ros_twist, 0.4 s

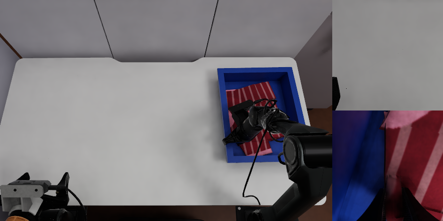R 277 -280 22, -3 6 -100, 40 -91 -7, 12. L 105 301 249, 80 -2 -60, 0 -100 2, 100. Camera 11 -16 951, 38 0 -93, 0 -100 0

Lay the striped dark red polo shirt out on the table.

right_twist: {linear: {x: -0.004, y: 0.005, z: 0.121}, angular: {x: -0.07, y: -0.28, z: 0.35}}
right_gripper: {position: 0.000}
left_twist: {linear: {x: 0.000, y: 0.000, z: 0.000}, angular: {x: 0.00, y: 0.00, z: 0.00}}
left_gripper: {position: 0.100}
